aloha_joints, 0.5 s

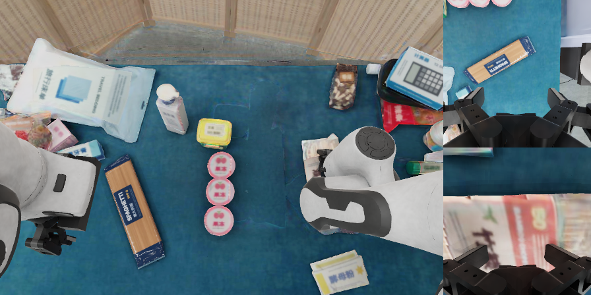R joints -9 27 6 -137 -13 165 44, 493 -264 -2, 2 -1 -100, -99 -17 -2, 85. L joints -1 -40 1 -153 0 112 46, 331 248 315, -2 -1 -100, -100 2 2, 85. Camera 248 4 873, 36 1 -93, 7 -100 1
[-0.016, -0.690, 0.013, -2.671, 0.002, 1.961, 0.800, 1.00, -0.153, 0.468, 0.102, -2.395, -0.229, 2.879, 0.767, 1.00]

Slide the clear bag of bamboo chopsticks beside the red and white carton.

[-0.018, -0.685, 0.015, -2.674, 0.003, 1.968, 0.807, 1.00, -0.221, 0.506, 0.124, -2.379, -0.228, 2.872, 0.678, 1.00]
